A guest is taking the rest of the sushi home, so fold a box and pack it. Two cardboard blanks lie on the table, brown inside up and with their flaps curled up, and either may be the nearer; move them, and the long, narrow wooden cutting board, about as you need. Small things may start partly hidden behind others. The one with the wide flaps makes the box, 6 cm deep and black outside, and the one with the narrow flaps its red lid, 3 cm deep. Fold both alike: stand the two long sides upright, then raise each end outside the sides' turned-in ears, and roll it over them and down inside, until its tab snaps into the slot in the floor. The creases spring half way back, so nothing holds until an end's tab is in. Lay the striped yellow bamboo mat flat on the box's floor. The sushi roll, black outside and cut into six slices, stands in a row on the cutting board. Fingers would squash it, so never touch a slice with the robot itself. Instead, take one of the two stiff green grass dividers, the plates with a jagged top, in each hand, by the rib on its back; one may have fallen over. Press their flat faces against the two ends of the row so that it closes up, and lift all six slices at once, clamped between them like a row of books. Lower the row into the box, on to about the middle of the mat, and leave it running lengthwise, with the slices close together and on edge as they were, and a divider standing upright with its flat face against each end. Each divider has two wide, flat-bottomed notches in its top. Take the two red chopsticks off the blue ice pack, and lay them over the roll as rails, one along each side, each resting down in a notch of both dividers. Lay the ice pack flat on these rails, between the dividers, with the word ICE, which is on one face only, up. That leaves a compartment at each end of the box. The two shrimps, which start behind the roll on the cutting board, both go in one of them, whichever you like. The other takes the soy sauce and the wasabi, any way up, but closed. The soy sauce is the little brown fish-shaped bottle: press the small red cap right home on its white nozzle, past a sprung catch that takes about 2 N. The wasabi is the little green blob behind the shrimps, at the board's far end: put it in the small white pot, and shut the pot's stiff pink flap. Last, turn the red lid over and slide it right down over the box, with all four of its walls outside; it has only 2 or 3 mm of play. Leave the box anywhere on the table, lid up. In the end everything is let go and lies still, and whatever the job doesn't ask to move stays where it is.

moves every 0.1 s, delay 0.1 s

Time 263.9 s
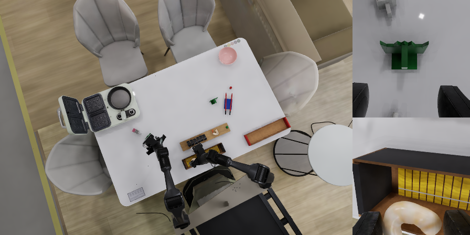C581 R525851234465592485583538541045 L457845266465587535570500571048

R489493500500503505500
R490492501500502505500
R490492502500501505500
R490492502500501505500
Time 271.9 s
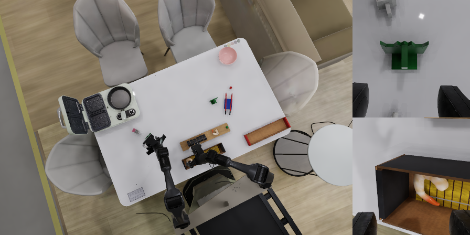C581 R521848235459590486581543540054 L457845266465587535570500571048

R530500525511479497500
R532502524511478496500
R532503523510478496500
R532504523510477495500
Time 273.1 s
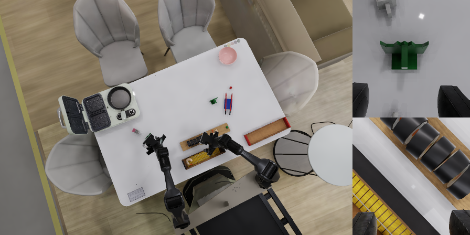C581 R544845262469595494530516594054 L457845266465587535570500571048

R534505520508478494500
R533505520508478494500
R533505520508478494500
R533506519508478494500
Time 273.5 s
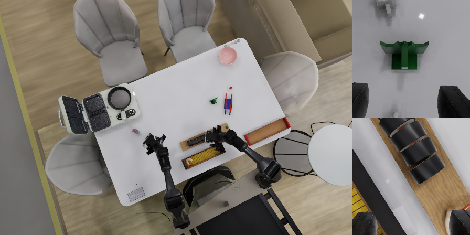C581 R552844270471596499507503600054 L457845266465587535570500571048

R534507519507478493500
R532508517506479493505
R529509515505482493505
R525509511503485493500
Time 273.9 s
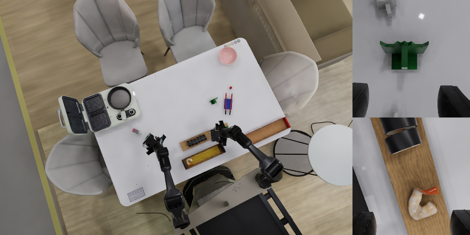C581 R559844277473596502486494599056 L457845266465587535570500571048

R518508504501490494500
R516508503500492494507
R515509502499493494507
R516509503499494494500
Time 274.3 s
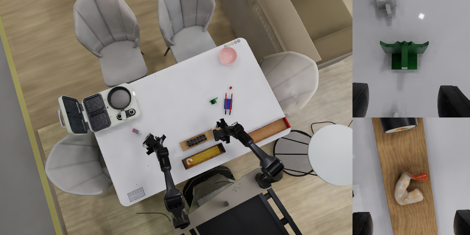C581 R563845281475597505472488595061 L457845266465587535570500571048

R516510503499494494500
R515510502499494494500
R515510502499494494500
R514510502498495494500
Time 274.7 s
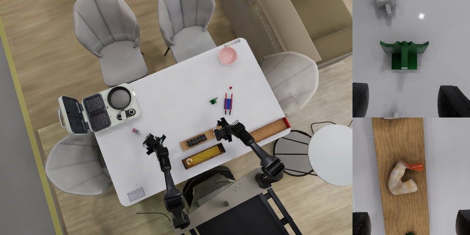C581 R566845283476597506465486593065 L457845266465587535570500571048

R512510500498497495500
R510510498497498495500
R509510497496499495500
R508510497496500496500
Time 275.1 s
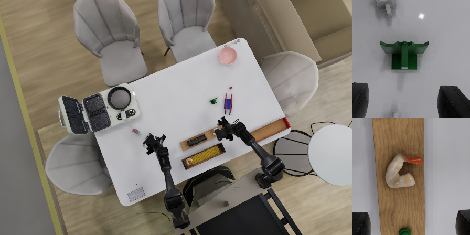C581 R567845285477597507460484590065 L457845266465587535570500571048

R508510497496500496500
R508509496496500496500
R508509496496500496500
R507510496496501496500
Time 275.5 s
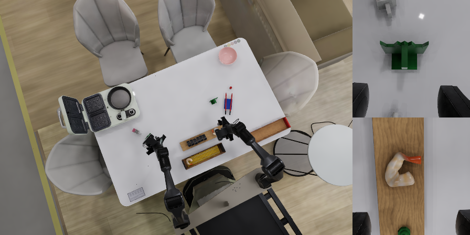C581 R567845285477597507460484590065 L457845266465587535570500571048

R507509496496501496500
R507509496496501496500
R507510496496501496500
R507509496496501496500
R507510496496501496500
R507510496496501496500
R507510496496501496500
R507509496496501496500
R507509496496501496500
R507509496496501496500
R507508496496501496500
R507507496497501496500
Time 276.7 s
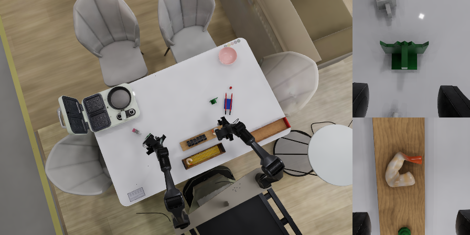C581 R568846285477597506460485590065 L457845266465587535570500571048

R507507496497501496500
R506507496497501497500
R506507495496501497500
R506506495496501497500
R506506495496501497500
R506506495496501497500
R506506495497501497500
R506506496497501497500
R506506496496501497500
R506506495496501497500
R506506495497501497500
R505506496497501497500
R505506495497501497500
R506506495496501497500
R505506495496501497500
R506506495496501497500
R505506495497501497500
R505506496497501497500
R505506495496501497500
R506506495496501497500
R506506495496501497500
R505506495497501497500
R505506496497501497500
R506507495497501497500
R506507494496501497500
R507508494496501497500
R507507495497501497500
R507508494497501497500
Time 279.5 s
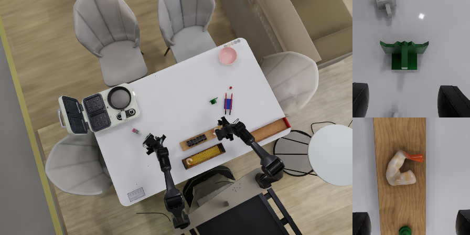C581 R568846285478597506460485590065 L457845266465587535570500571048

R507507495497501497500
R505505496497501498500
R504503498498501498500
R504502498498501498500
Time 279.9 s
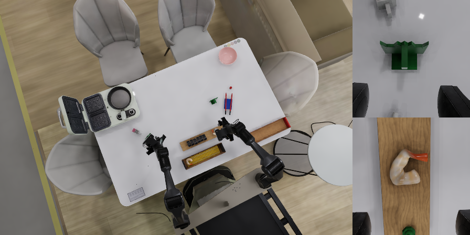C581 R569847284479598505460486590065 L457845266465587535570500571048

R503502498498501498500
R503502498498501498500
R503502498498501498500
R503502498498501498500
R503502498498501498500
R503503498
R503503498
R502503499
R502502499
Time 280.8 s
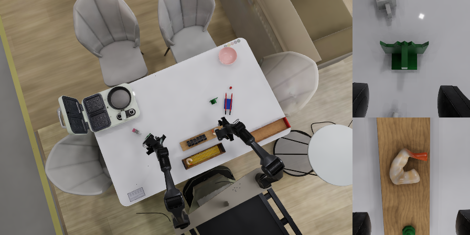C581 R569847284480598505460487591065 L457845266465587535570500571048

R502502499
R502502499
R502502499
R502502499
R502502499
R502502499
R501502499
R501502500
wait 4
R499502499499508500500
R498504499498515500500
R496506499497521499500
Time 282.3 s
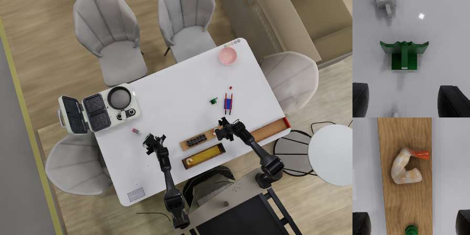C581 R569848284481598505464488593065 L457845266465587535570500571048

R496507498497523499500
R494508497497523499500
R493507498498523500500
R492507498498523500500
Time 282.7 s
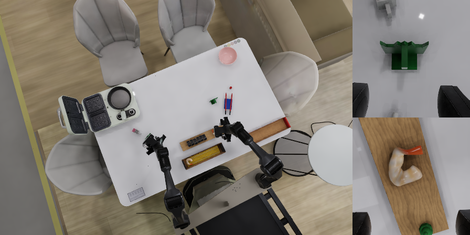C581 R569850284484599505489493599065 L457845266465587535570500571048

R492507499498523500500
R493508499498523500500
R493507499499523500500
R492506500499523500500
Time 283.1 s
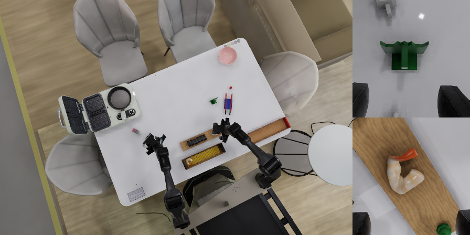C581 R568852283487599505513497599065 L457845266465587535570500571048

R492505500500523501500
R492505500500523501496
R491504501500523500500
R492505500499522500500
